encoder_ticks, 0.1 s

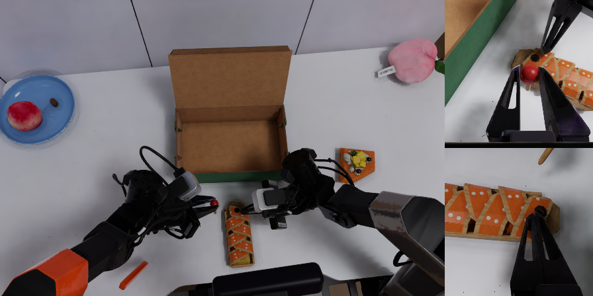R joints 38 104 -40 -17 41 -39, 212 -17 50, -3 83 -56, 100 5 2, 0. L joints -36 92 -35 -19 -34 11, 229 53 94, 17 -83 -54, -90 -35 25, 17. Camera 74 50 870, 34 -4 -94, -11 -99 0
2485,3226,1590,1851,2513,1601,0,1633,3091,1647,1834,1662,2173,17

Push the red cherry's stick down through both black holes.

2487,3230,1585,1869,2511,1602,0,1581,3155,1597,1791,1623,2325,0
